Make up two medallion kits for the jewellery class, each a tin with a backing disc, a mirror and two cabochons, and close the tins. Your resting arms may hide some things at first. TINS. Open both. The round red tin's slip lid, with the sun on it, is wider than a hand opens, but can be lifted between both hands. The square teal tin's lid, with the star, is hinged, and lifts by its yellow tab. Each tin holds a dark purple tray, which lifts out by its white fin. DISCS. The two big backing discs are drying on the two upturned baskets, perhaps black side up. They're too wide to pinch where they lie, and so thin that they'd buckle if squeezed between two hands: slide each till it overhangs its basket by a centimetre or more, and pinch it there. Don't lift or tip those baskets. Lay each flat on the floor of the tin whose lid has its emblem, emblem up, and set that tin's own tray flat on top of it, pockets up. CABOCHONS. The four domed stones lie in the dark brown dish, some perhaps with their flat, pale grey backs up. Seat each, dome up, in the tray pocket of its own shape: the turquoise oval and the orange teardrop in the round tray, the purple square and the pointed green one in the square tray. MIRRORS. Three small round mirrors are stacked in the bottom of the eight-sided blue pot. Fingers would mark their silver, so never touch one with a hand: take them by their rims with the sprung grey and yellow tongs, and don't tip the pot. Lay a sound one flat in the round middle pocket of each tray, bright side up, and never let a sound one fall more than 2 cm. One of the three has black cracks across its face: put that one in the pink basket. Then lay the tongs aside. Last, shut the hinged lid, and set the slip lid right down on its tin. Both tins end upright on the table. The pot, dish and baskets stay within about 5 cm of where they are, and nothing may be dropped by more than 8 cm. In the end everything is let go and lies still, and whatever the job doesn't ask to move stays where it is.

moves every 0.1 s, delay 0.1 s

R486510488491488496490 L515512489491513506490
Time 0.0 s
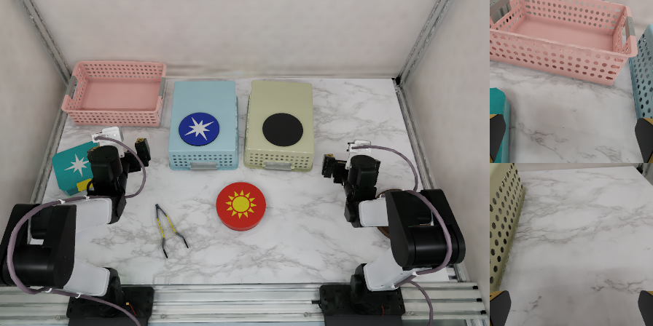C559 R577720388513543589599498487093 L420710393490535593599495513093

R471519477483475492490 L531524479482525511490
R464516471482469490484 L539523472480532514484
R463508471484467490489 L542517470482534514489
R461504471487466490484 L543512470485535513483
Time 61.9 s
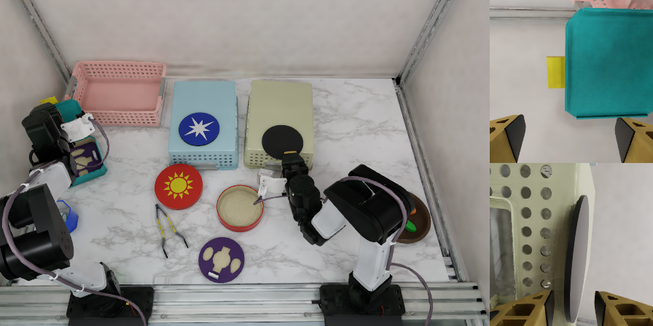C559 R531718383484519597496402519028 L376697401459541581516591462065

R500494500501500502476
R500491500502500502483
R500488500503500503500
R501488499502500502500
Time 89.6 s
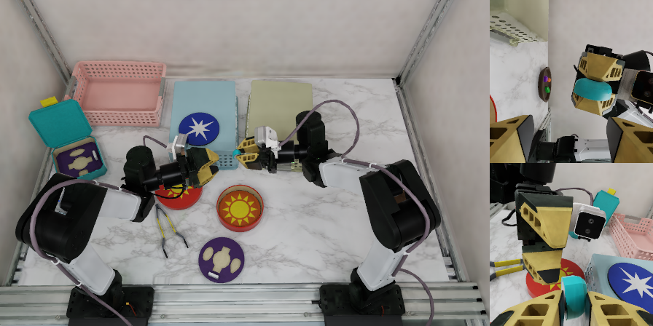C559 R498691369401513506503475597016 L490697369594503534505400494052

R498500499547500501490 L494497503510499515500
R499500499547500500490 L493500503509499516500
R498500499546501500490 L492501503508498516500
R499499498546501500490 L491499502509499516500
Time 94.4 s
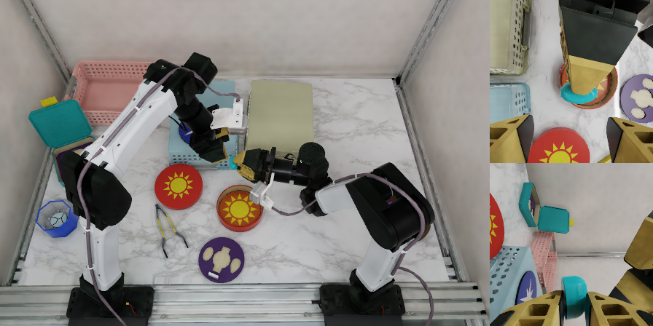C559 R496695362401500517500400501016 L495686366550585484491486401052

L499500497
L500502499
hold
hold
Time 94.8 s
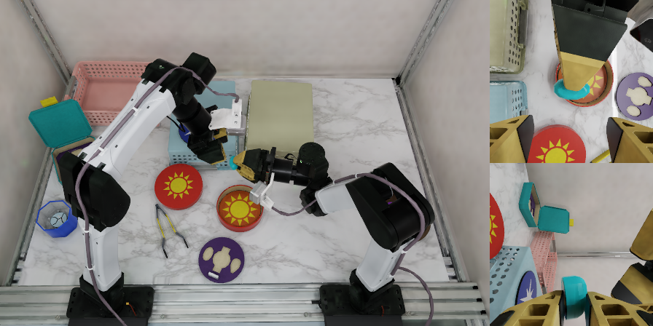C559 R496695362401500517500400501016 L494686365549585483491485401052

hold
hold
L508508499504498496500
L515516497508496493500
L517518501507497493500
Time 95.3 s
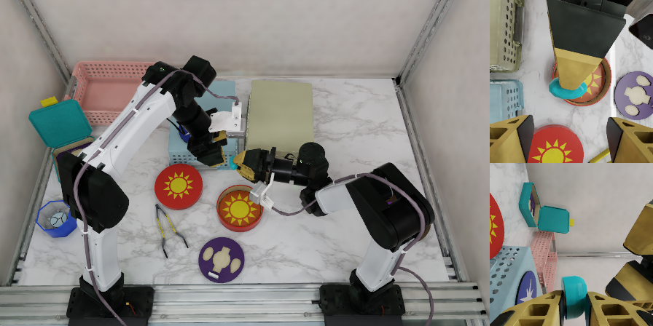C559 R496695362401500517500400501016 L494689362549585481491483402052

L519511512507497494500
L518507522506497495500
L513511517503498497500
L511514513500499499500
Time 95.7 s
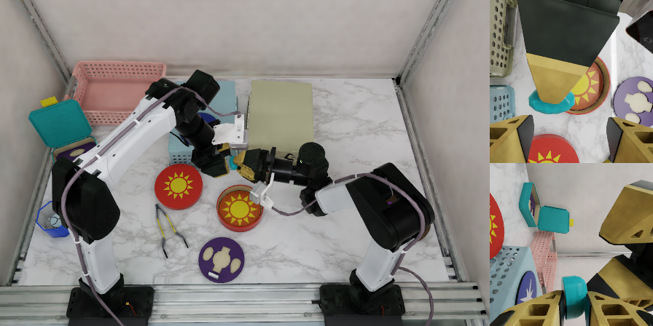C559 R496695362401500517500400501016 L496692361551585484492486401052

L510516511
L509515511
L509514511
L508513511
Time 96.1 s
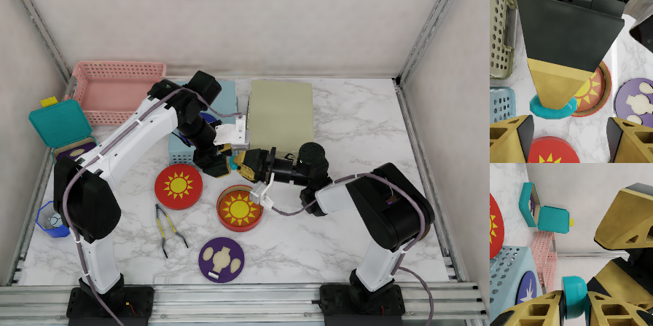C559 R496695362401500517500400501016 L497693361551585484491486401052

L508513511
L508512511
L507512511
L506510509
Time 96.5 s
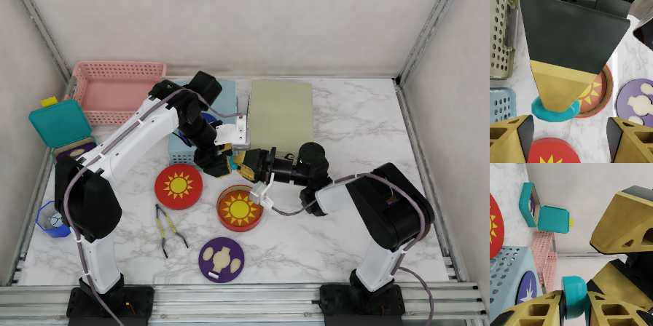C559 R496695362401500517500400502016 L498694361551585484492486401052

L505506506
L503501503
hold
hold
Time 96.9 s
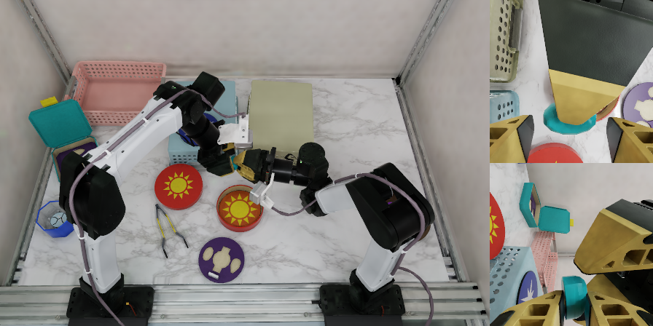C559 R496695362401500517500400502016 L499696364551584485493486401052

hold
hold
L501501499
L501503499499501500500
L501502499
L501502499
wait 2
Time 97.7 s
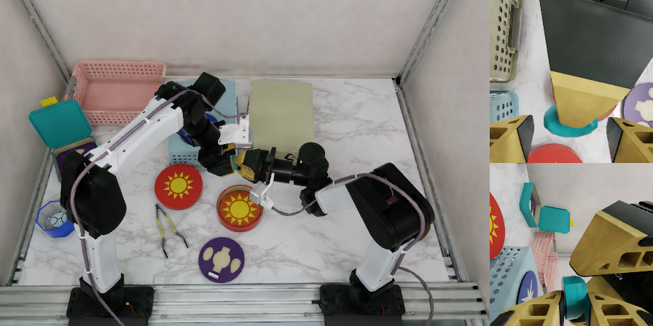C559 R496695362401500517500400502016 L499697364551584484493486401052

hold
L500498499
L500497499
L500497499
L500497500
L500497500
L501496500
L501495500
L501495500
L500496500
